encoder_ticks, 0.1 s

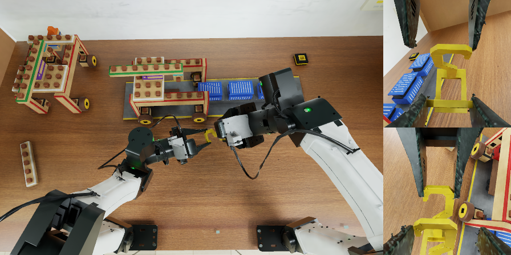R joints 19 82 69 -52 -36 -85, 276 -45 209, 13 66 -74, 89 25 38, 53. L joints -22 85 20 54 50 29, 267 7 170, 32 -94 -11, -90 -26 -35, 36. Camera 60 36 785, 36 1 -93, 0 -100 -1
2264,2987,2838,1457,1639,1075,53,1799,3012,2280,2663,2612,2374,36

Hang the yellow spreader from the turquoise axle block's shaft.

2266,2990,2820,1460,1638,1083,53,1799,3012,2280,2663,2610,2374,0
